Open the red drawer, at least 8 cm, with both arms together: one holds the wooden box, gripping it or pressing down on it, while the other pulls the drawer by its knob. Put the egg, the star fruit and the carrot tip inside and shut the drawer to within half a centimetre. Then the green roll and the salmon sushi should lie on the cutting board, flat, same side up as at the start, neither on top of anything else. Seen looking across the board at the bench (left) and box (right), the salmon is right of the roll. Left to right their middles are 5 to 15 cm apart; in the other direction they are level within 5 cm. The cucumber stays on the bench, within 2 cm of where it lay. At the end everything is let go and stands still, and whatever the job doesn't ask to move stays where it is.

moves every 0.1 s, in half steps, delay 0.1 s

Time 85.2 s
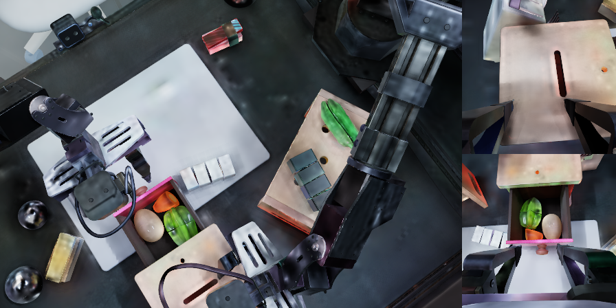C579 R462670269534586462583492555046 L499671229449580469549498413053

R495518514484504495500 L510528500
R498516509486504495500 L510526500
R501512508489502495500 L510526500
R500508510492502494500 L510526500
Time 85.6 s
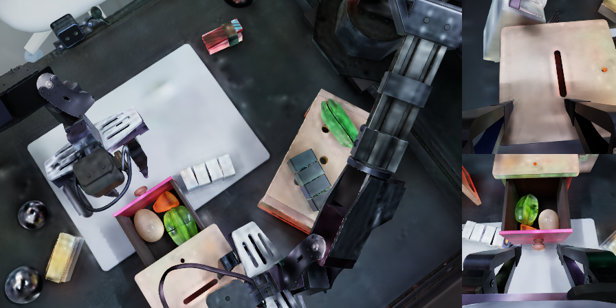C579 R460675270534581453583497555046 L499671229449580469549498413053

R499506512494502495500 L510526500
R498506509494502495500 L510526500
R500506510494502495500 L510526500
R500504510495502496500 L510526500
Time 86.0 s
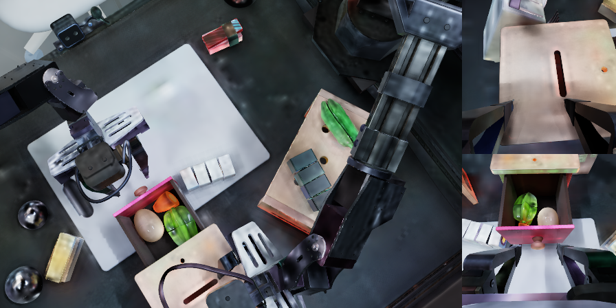C579 R460678271534578448584500555046 L499671229449580469549498413053

R501496508 L510528500
R501492508 L510526500
R502490507 L511526498
R501490508 L510526500
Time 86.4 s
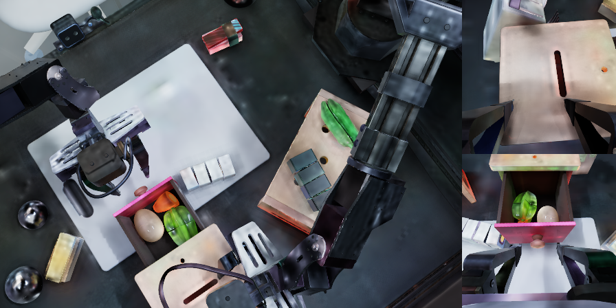C579 R459679271534577447584501555046 L499671229449580469549498413053

R501490508 L510526500
R502490507 L510526500
R501492506 L510528500
R499496504 L510526500
R500496500 L510528500
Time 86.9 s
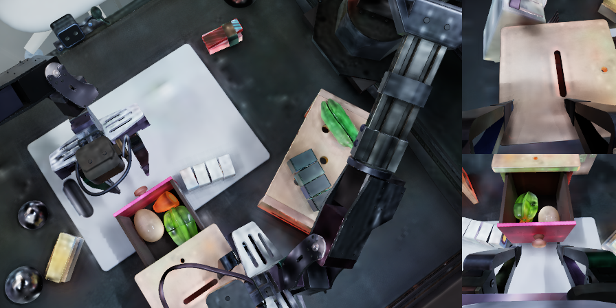C579 R460678272535577447584500554046 L499671229449580469549498413053

L510526500
L510526500
L510526500
L510526500
R506510492 L510526500
R513522485 L509526502
R526530465 L510526500
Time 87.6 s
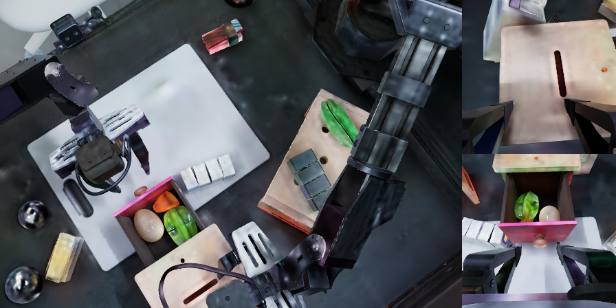C579 R460679272536577448584498555046 L499671229449580469549498413053

R535536446 L510528500
R541530431 L510524497
R543518425 L510526500
R542512422 L510526500
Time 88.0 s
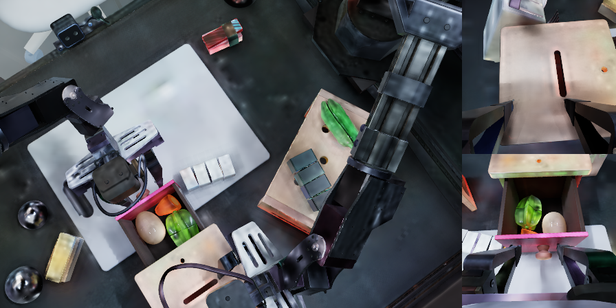C579 R467683264536577448584498555046 L499671229449580469549498413053

R545502422 L510528500
R546498420 L510526500
R546498420 L510526500
R536498434 L510528500
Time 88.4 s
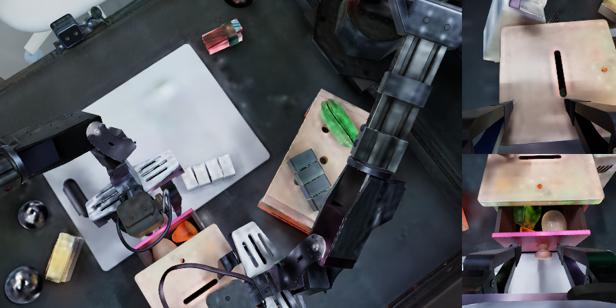C579 R473684254535577447584499555046 L499671229449580469549498413053

R527498450 L508526499
R518496461 L510526500
R517496463 L510526500
R512496474 L510526500
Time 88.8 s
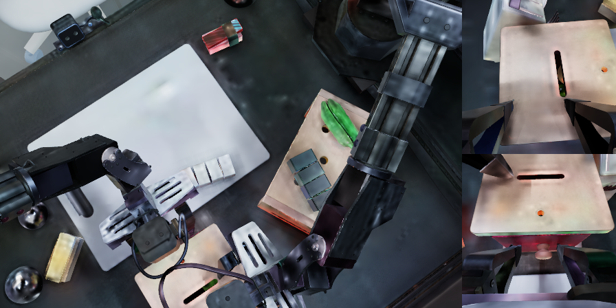C579 R479684246535577447584499554046 L499671229449580469549498413053

R507496478 L510528500
R492490497 L510526500
R479484515 L509526502
R461472529 L512500501
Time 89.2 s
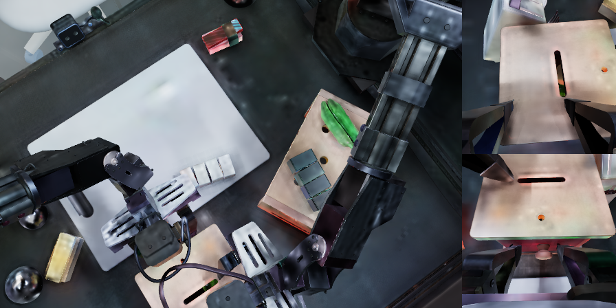C579 R478684246535577447584499554046 L499671229449580469549498413053

R447464545 L512476501
R456468537 L512472501
R449476502 L514456501506484499500
R440484466 L520442503506470499500
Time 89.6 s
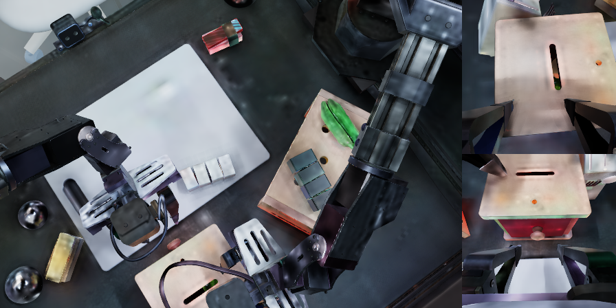C579 R470678252536577447584499555046 L501670232452583473550501414053

R447488461 L518440499502472501500
R444494461 L512446504500472500500
R436502458 L515454511504468498500
R444504461 L513464512504474498500
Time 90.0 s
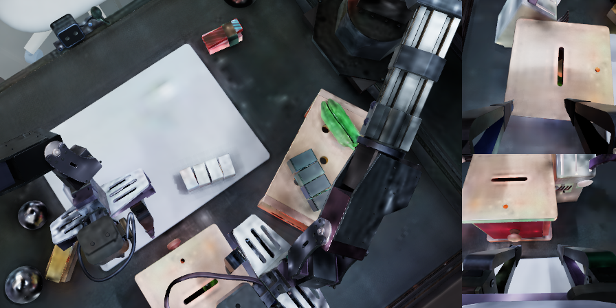C579 R462676246535577447584498554046 L503663233457585468564503423053

R468504476 L517466515507470498500
R485506487 L523466519507464498500
R492508494 L527468525508458496500
R495506496 L529468529508458496500
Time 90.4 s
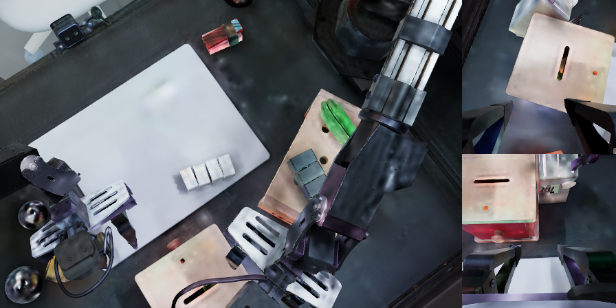C579 R457676242535577447584498554046 L507657237467588464581507442053

R495506496 L530476530509458494500
R495506496 L532480531509458494500
R497504498 L535486533509458494500
R497502498 L535490533508458496500
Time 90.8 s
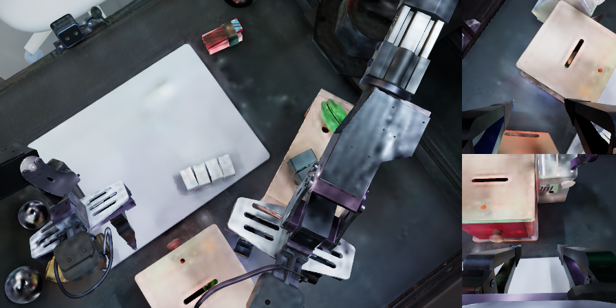C579 R456676242535577447584499554046 L512655243480591464594507466053

L536492536510458497500
L537494534511458495500
L536496536511458495500
L536496536509458494500
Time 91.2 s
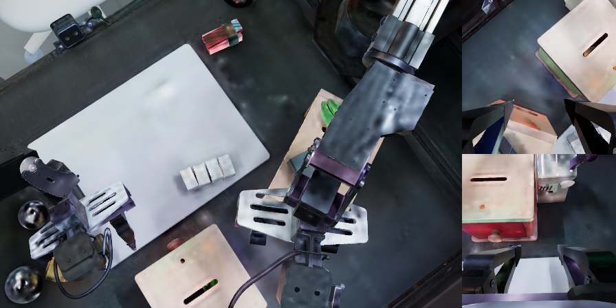C579 R456676242535577447584499554046 L517654249489594466599507489053

L534496538509458494505
L534498538511458495505
L534500535511460495500
L529498529508466496500
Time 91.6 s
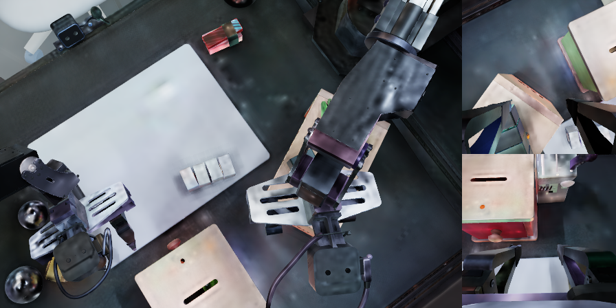C579 R456676242535577447584499554046 L523654257500596471599505516057

L523500522508472496500
L516500512505482496500
L515500511504486498500
L513500509504486498500
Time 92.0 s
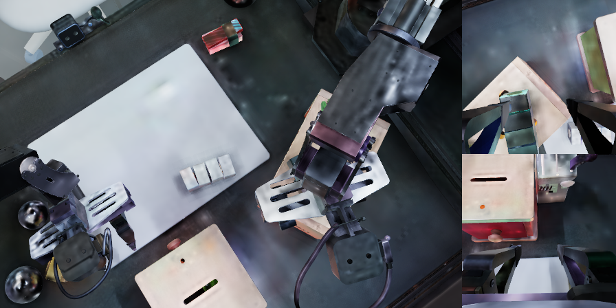C579 R456676242535577447584499554046 L527654261505597476595502531057

L515500511504484498500
L515500511504484498500
L515500511502484497500
L515502511504484498500
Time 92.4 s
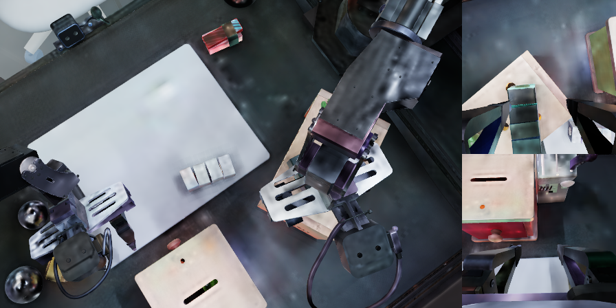C579 R456676242535577447584499554046 L528654263508598479592501539057

L509502504503490500500
L507500500
L506502499
L507502498
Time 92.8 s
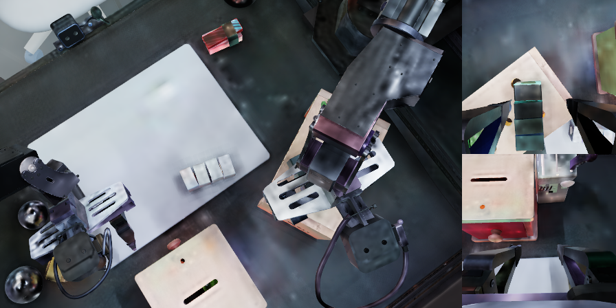C579 R456676242535577447584499554046 L529654264509598481591500542057

L504502498
L504504498
L502502497
L505502496
L502502497
hold
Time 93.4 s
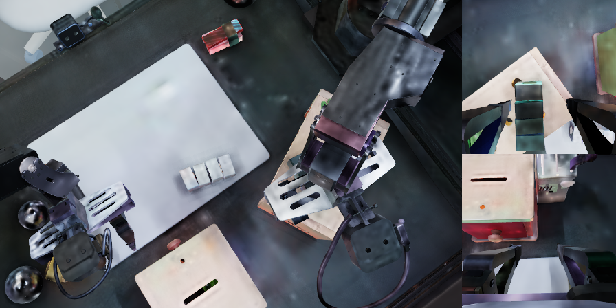C579 R456676242535577447584499554046 L530654264509598481590500543057

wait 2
L499512519
L496522539
L497538545
L496548539
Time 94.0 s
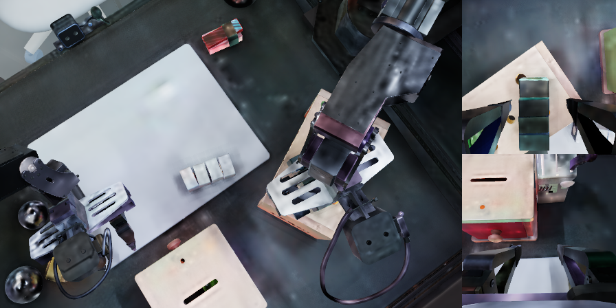C579 R456676242535577447584499554046 L530658269510598482589499545057

L499550522
L501544508
L500524503498502499486
L499514502500502497486
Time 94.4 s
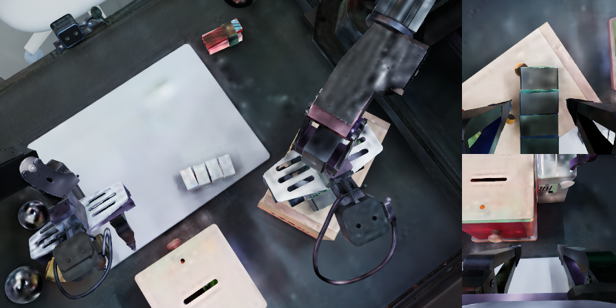C579 R456676242535577447584499554046 L530664270509598481589501545052

L499508504501502498492
L499506504
L499506504
L499506504
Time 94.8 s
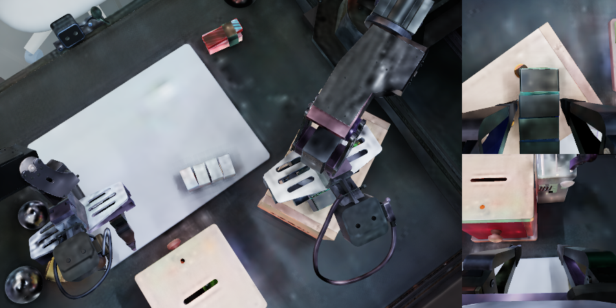C579 R456676242535577447584499554046 L530665270509598481589500545044

L498504503501502498479
L498504503501502498479
L499502502500502500487
L499502502500502500487
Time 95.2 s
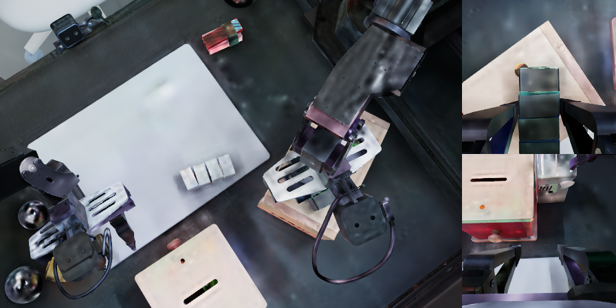C579 R456676242535577447584499554046 L530665271510598481590500544036

L499502502500502500487
L498488503
L498478503
L496456505
L493434502
L492412497
L494402495495498504490
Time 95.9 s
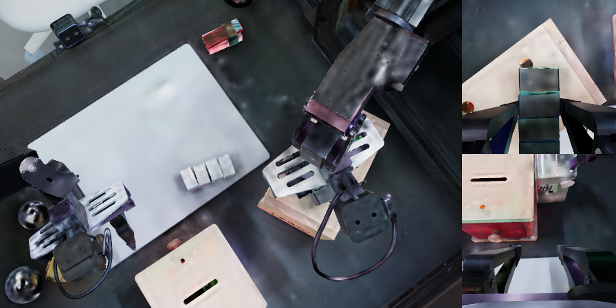C579 R456676242535577447584499554046 L530660272511598483590497544036

L494428495495500504490
L495456496
L496474495495500504490
L496478495493500502490
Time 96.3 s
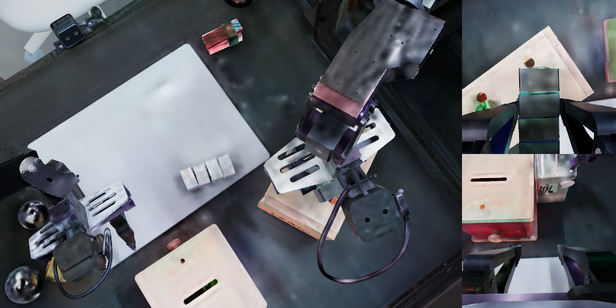C579 R456676242535577447584499554046 L530652273511598484590497544036

L496480495493500502490
L498480493495500504490
L498484493
L501492496
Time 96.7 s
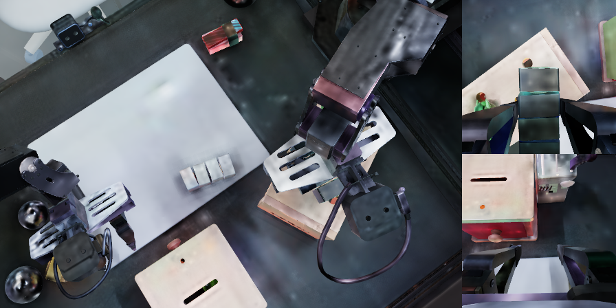C579 R456676242535577447584499554046 L529650272510598482590499544036

L501496498
hold
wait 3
L483512517500498500490
L466520532
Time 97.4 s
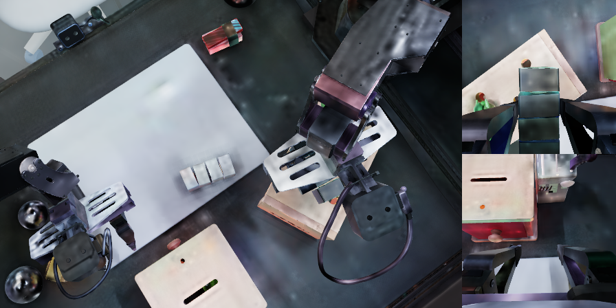C579 R456676242535577447584499554046 L529650272509598481589500545036

L449532552501498498490
L443536560500498497490
L444538563
L464526543
